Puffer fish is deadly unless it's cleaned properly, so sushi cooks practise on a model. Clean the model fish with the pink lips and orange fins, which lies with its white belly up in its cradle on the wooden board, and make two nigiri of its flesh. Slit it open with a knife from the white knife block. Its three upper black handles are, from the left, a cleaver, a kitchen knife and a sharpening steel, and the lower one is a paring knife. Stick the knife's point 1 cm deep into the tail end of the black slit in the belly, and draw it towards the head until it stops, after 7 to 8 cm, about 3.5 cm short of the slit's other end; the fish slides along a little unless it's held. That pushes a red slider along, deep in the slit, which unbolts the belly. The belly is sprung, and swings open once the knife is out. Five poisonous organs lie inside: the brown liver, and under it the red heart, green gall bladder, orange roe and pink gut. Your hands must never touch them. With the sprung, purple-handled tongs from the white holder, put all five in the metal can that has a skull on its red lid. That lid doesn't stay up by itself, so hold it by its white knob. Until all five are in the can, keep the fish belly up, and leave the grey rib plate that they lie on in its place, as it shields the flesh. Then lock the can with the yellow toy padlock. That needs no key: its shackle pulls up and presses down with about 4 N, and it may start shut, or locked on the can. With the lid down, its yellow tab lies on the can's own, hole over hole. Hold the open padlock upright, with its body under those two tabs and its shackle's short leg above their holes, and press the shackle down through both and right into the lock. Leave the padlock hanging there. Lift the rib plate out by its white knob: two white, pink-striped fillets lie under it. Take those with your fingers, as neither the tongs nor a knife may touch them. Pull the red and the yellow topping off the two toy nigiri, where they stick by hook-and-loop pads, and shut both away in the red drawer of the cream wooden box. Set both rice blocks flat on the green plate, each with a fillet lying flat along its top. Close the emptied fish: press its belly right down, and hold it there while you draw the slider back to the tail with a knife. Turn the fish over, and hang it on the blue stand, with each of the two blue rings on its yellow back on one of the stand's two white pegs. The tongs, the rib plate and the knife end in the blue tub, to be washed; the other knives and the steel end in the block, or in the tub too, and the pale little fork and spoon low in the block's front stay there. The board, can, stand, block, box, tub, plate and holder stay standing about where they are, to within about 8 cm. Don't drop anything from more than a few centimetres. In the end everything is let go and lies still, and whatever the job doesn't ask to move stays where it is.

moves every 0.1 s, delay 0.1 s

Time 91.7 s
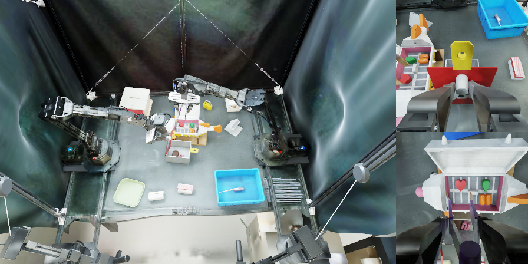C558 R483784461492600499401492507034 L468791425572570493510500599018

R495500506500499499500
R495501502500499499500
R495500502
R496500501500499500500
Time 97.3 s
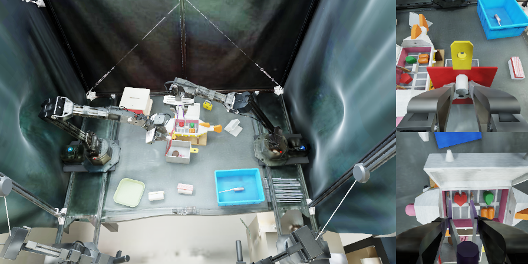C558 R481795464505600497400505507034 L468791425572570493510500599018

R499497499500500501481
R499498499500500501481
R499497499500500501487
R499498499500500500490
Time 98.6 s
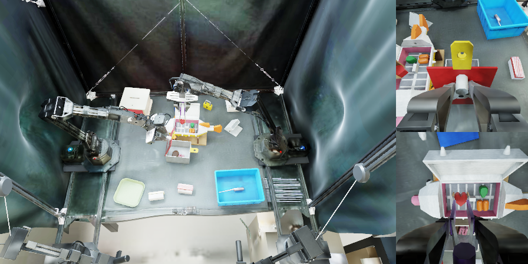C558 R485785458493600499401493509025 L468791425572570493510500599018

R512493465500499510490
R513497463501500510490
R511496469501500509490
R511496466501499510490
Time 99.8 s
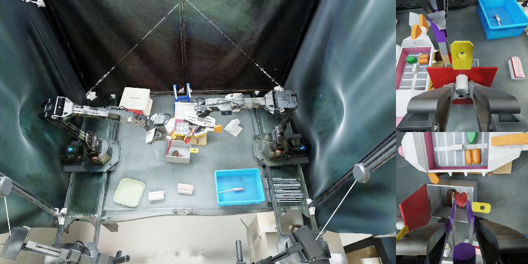C558 R496791431468595502406468512025 L468791425572570493510500599018

R491529490500499503490
R492520496
R492521497
R492521497
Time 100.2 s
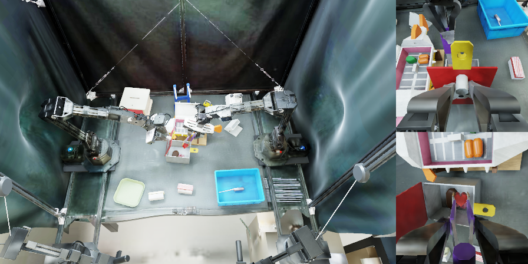C558 R494798429465594503407465512025 L468791425572570493510500599018

R491522497
R494515497
R496512497
R496512498
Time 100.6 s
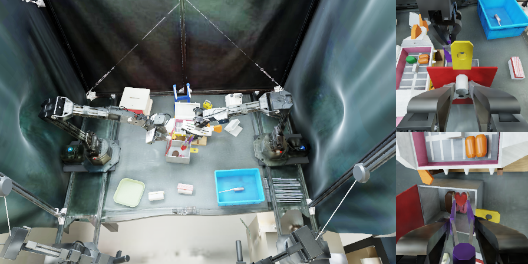C558 R492804429465594503407465511025 L468791425572570493510500599018

R496512498
R496511498
R496508499
R497507498
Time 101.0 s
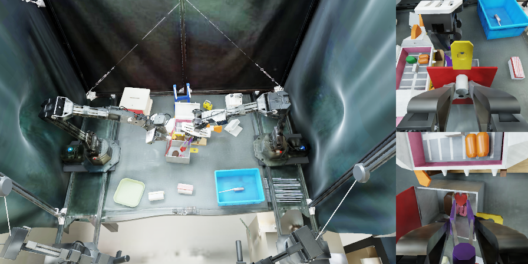C558 R491807429465594503407465511025 L468791425572570493510500599018

R497507498
R497507498
R498508499
R498505499
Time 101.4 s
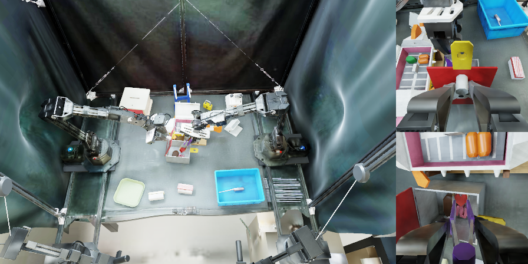C558 R490810429465594503407465511025 L468791425572570493510500599018

R499502498
R500502499
hold
R499500498
R500500498
hold
R499501498
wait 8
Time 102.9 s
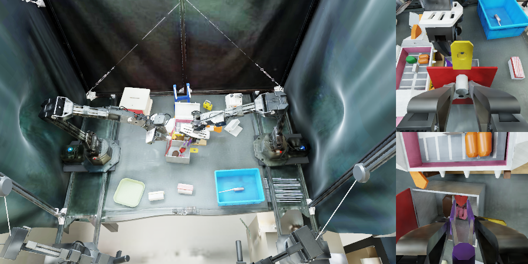C558 R490810429466594502407466511025 L468791425572570493510500599018

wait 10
R500500500500500500514
R500500499500500500508
hold
hold
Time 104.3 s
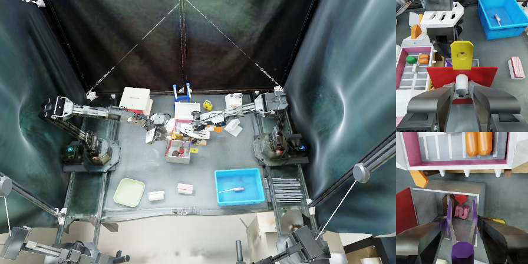C558 R490810429466594502407466511035 L468791425572570493510500599018

hold
hold
R505484500
R511470500
R514456499
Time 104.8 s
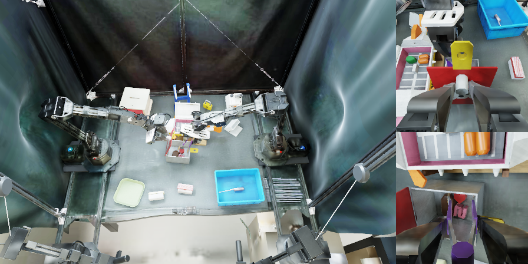C558 R491808429467594502406467511035 L468791425572570493510500599018

R514450498
R515451501500499500500
R515452505500499499500
R509461519499499494500
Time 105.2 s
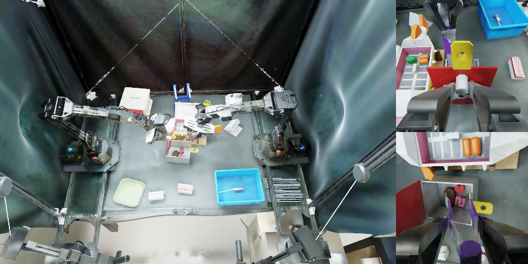C558 R497791428469595502405469510034 L468791425572570493510500599018

R503471533499498490500
R501482535499500490500
R500489534499501489500
R499491529499500490500
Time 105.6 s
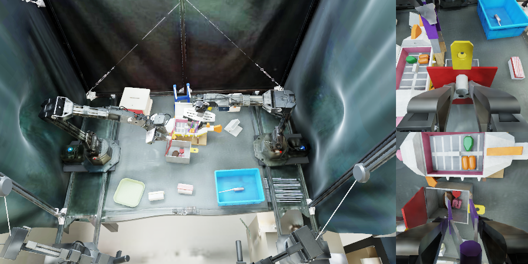C558 R497785438479598500403479509034 L468791425572570493510500599018

R499492526499499491500
R499492524499500493500
R499493519500500495500
R499497516500500495500
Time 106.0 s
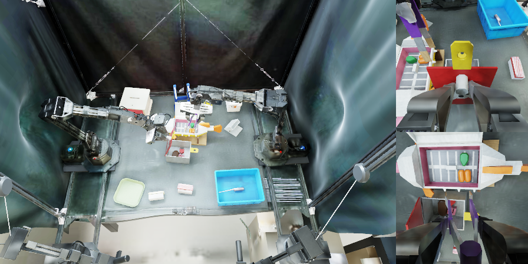C558 R497783444489599499401489507034 L468791425572570493510500599018

R499501513500500495500
R499501513500500495500
R499501512500500496500
R499501511500500497500
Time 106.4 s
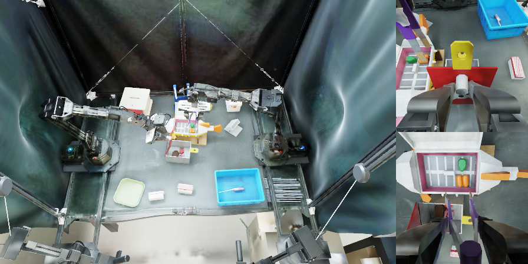C558 R496784447495600498400495506034 L468791425572570493510500599018

R499501511500500497500
R500500512500501497500
R500500512500501497500
R500498510
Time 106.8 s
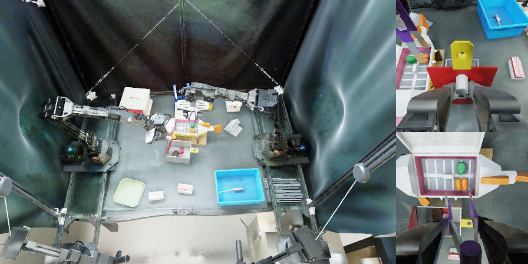C558 R496785449499600498400499506034 L468791425572570493510500599018

R500498507
R501498506
R501497506
R501498505
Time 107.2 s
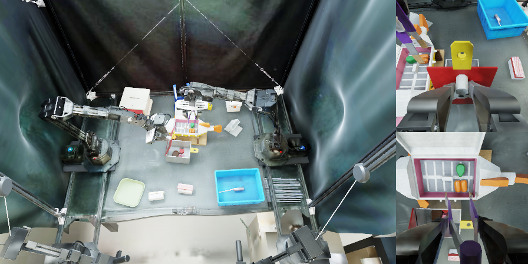C558 R496785449500600498400500506034 L468791425572570493510500599018

R501497506
R501497506
R502497505
R501498506
R501498506
R501498506
R501497505
R501497505
R501497505
R501498504
R500499502
R500498501
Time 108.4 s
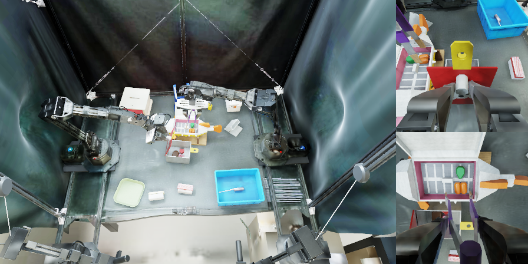C558 R496785450500600498400500507034 L468791425572570493510500599018

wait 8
R500502500
R500504500500500499500
R500505501
R500506501500500498500
R500510501500500497500
R500509500
R499508500499500498500
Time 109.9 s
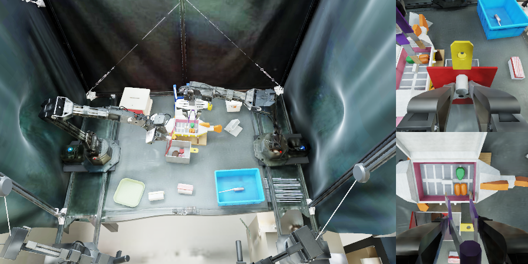C558 R496787451501600498400501507034 L468791425572570493510500599018

R500508500
R500508499499500497500
R500508500
R500508500500500497500
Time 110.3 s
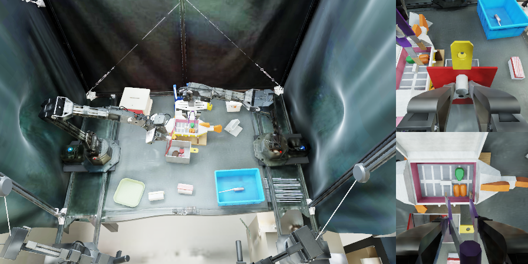C558 R496789451504600498400504507034 L468791425572570493510500599018

R499507500
R499507499
R499507499
R500508499
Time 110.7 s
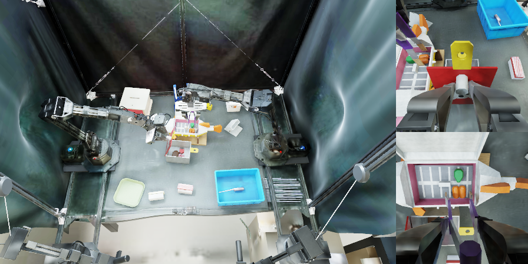C558 R495790451504600498400505507034 L468791425572570493510500599018

R501508498
R502510499
R503512499
R502513499
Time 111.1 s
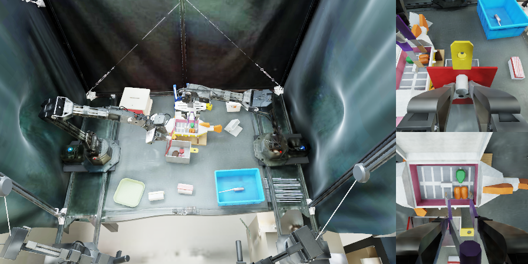C558 R495791451504600498400504507034 L468791425572570493510500599018

R502510498
R502511499
R503512498
R503512499
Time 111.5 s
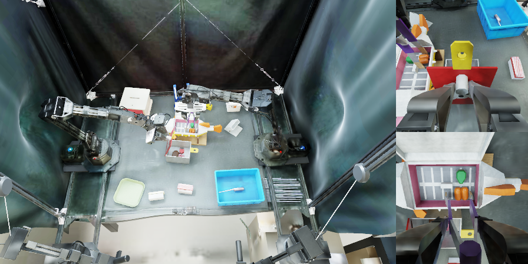C558 R495793451504600498400504507034 L468791425572570493510500599018

R504511498
R503509498
R503508498
R503506498
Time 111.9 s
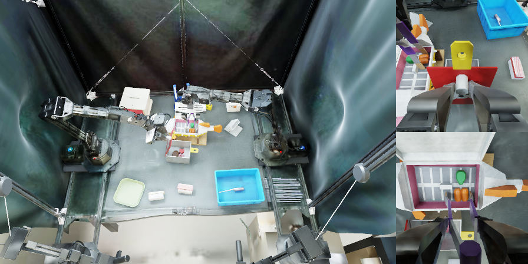C558 R495794451504600498400504507034 L468791425572570493510500599018

R503507498
R503506498
R503506499
R503507498
R503506499
R503506498
R503506498
R503506498
R503505499
R502505498
R501504498
R502504498
R502504499
R502504498
R502504499
R501504498
R502504498
R502504498
R502503498
R502504498
R502504498
R502504498
R503506498
R503508498
R502507498
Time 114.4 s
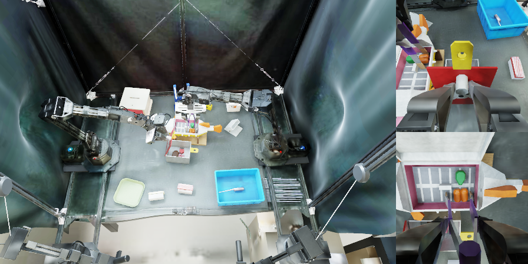C558 R495795451504600498400504507034 L468791425572570493510500599018

R503507497
R503506498
R503506498
R503506497
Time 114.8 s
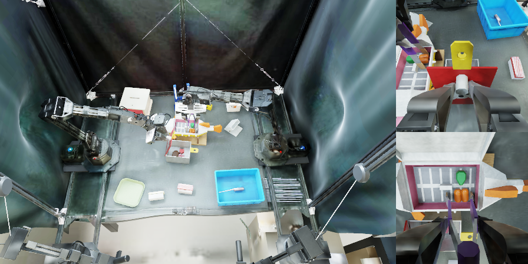C558 R495795451503600498400503507034 L468791425572570493510500599018

R503506497
R503506497
R502507497
R502507497
R502506498499500497480
R502507497499500497480
R502507499499500498486
R500506498499500499489
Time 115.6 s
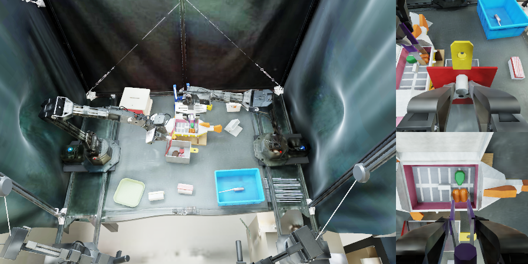C558 R496795451504600498400504507027 L468791425572570493510500599018

R502507498499500498489
R502506498500500498489
R501494498
R502483498
R502471497500500503490
R501460497500500508490
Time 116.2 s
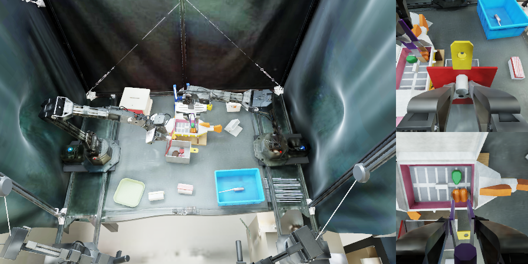C558 R497793451507600498400507507027 L468791425572570493510500599018

R499464483501501514490
R499472469501501517490
R499486472501500512490
R499495467500499511490
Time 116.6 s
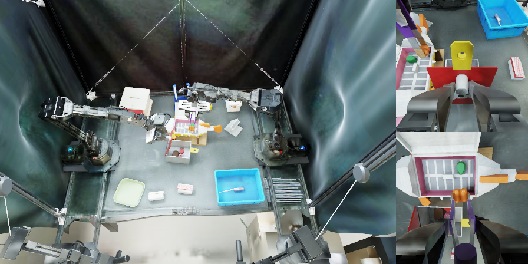C558 R497784444492600499401492508027 L468791425572570493510500599018

R500503464500501511490
R499501467500500510490
R499502465501499510490
R499502463501501511490
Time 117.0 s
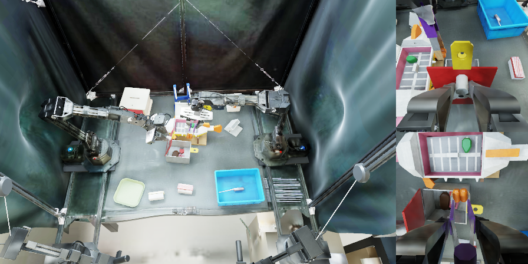C558 R496786433480598500403480510027 L468791425572570493510500599018

R499502468501500509490
R498505466501499510490
R497510465501500511490
R497507473500500509490
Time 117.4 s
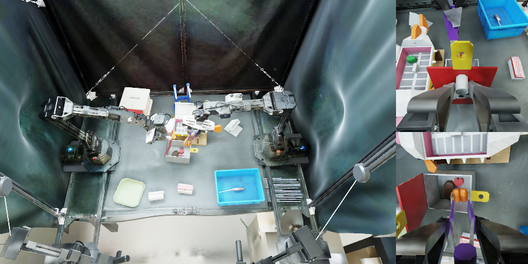C558 R495789423470595502405470511027 L468791425572570493510500599018

R494514481500499505490
R491523492
R489529497
R490530497
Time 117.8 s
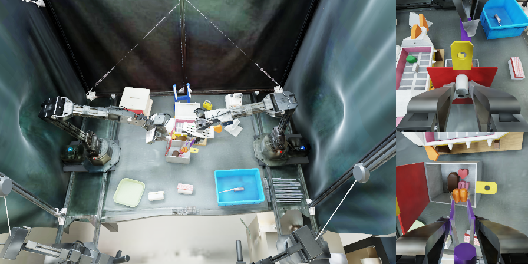C558 R492796419466594502407466511026 L468791425572570493510500599018

R492527498
R495518499
R496515499
R496514499
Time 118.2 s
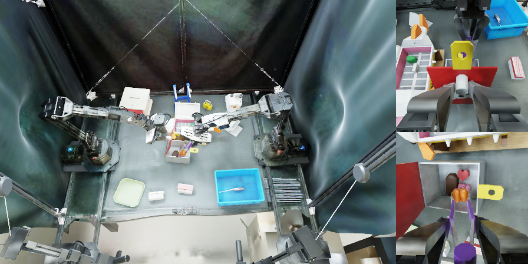C558 R491801419466594502407466511026 L468791425572570493510500599018

R496513499
R496512500
R498511500
R498509500
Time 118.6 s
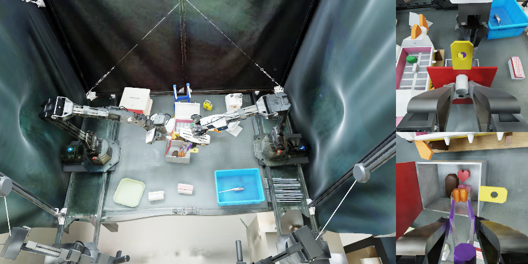C558 R489805418466594502407466510026 L468791425572570493510500599018

R498509501
R497509501
R498509501
R498506500
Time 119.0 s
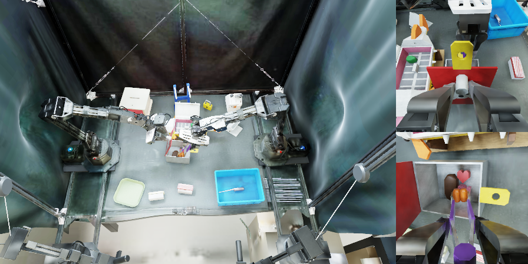C558 R489807418466594502407466510026 L468791425572570493510500599018

R499504500
R500504501
R500502501
R500503500
R500502500
R500502500
R500503500
R500503501
R500502501
R500502501
R500503500
hold
R500503500
hold
R500503500
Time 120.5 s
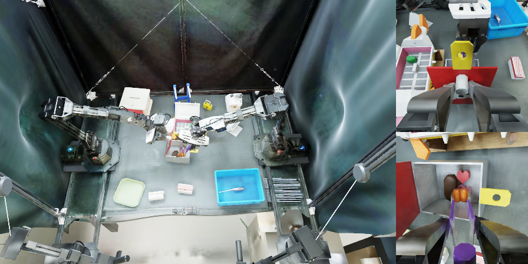C558 R488807418466594502406466510026 L468791425572570493510500599018

hold
hold
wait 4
R500500500500500501514
R500501501500500501506
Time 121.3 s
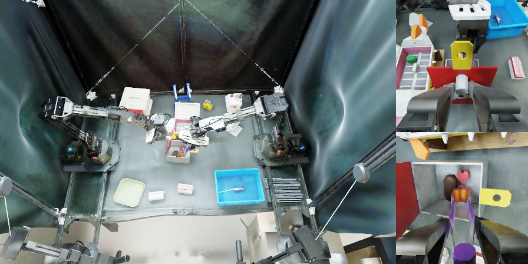C558 R488807418465594502407465510033 L468791425572570493510500599018

hold
R502500500
R502500500
R502501499
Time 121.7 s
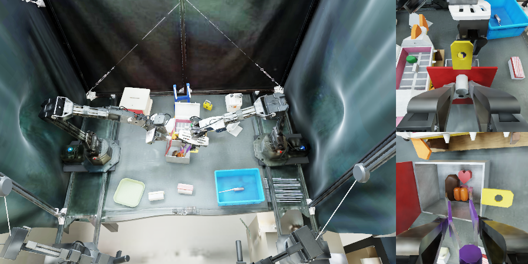C558 R488807418465594502407465510034 L468791425572570493510500599018

R502501500
R507487500
R512473500
R515461499
R514454498
R512452502500499501500
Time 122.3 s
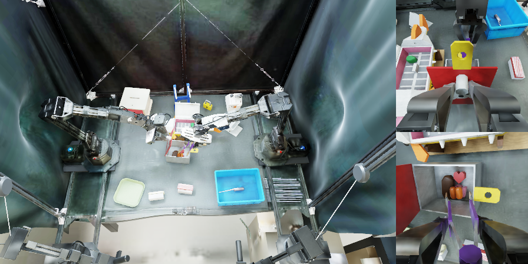C558 R493800419468595503406467511034 L468791425572570493510500599018

R510452506499499500500
R505463519499499497500
R502474533499499495500
R499482530499500497500
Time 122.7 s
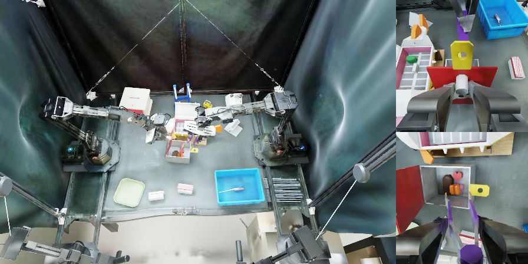C558 R497789424472596502404472509034 L468791425572570493510500599018

R498488532499500496500
R498489532499498494500
R498490527499499495500
R497489532499500495500
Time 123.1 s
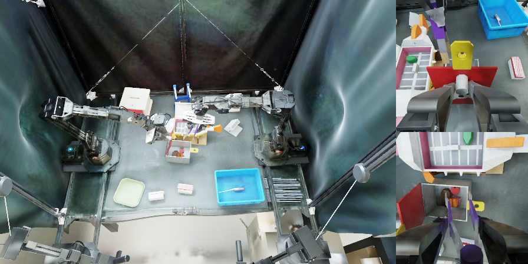C558 R498787436480598501403480510034 L468791425572570493510500599018

R497489533499499494500
R497490527499499496500
R499490532499499496500
R499489533499498495500
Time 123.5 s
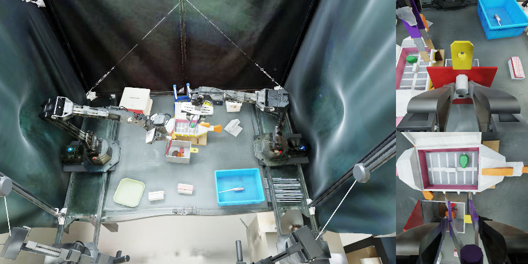C558 R498785446487599500401487508034 L468791425572570493510500599018

R498490528499499496500
R498491527500500496500
R497493524500499496500
R497494522500499496500
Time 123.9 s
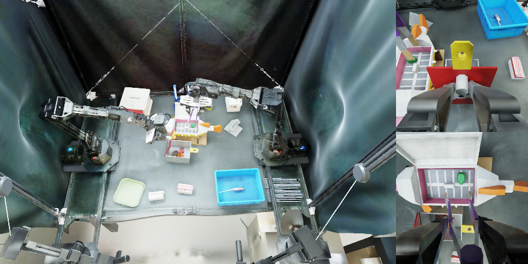C558 R498784456495600499400496507034 L468791425572570493510500599018

R498493521500499497500
R497493513
R497497507500499499500
R496501504500500499500
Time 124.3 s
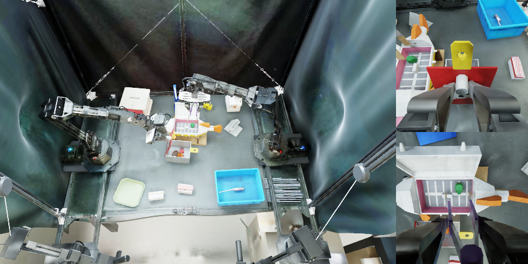C558 R498784460499600498400499507034 L468791425572570493510500599018

R496502504500500498500
R496501503
R496500503500500499500
R496499502
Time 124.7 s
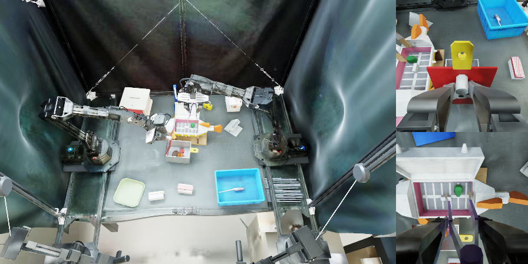C558 R497787461503600498400503507034 L468791425572570493510500599018

R496499503500500500500
R496499502
R497497502
R498495502
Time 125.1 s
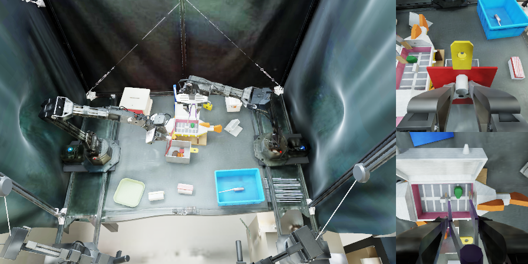C558 R497789461505600497400505507034 L468791425572570493510500599018

R498494502
R498494502
R498494502
R498494502
R497494501
R498494502
R498494502
R498494502
R498495501
R498495501
R498494501
R498494501
R498494502
R498494501
R498494502
R498494501
R498494502
R498494502
R498494501
R498495501
R498494502
R498494502
R498494502
R497496502500499501500
R497498502
R496498502501500501500
R496499502
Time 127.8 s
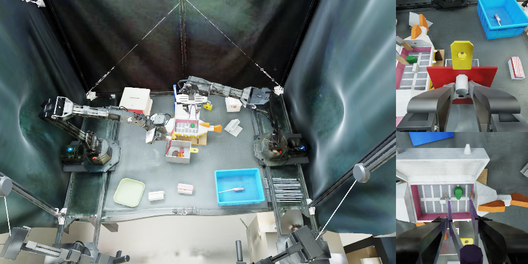C558 R497790461506600497400506507034 L468791425572570493510500599018

R496499502500500500500
R496499501
R497499501
R497499501
